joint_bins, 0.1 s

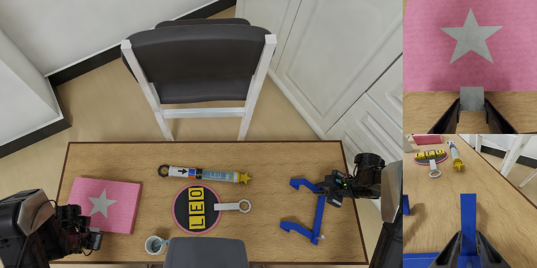R joints -19 129 -72 15 38 -89, 375 -367 347, 16 50 -85, 95 -33 -1, 22. L joints 10 118 -12 -44 -6 15, 213 369 338, 17 -1 -99, -10 -100 0, 32. Camera 160 -1 1276, 41 3 -91, 2 -100 -2

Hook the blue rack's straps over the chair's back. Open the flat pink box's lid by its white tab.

128 126 128 129 129 128 17 128 128 128 128 128 128 70
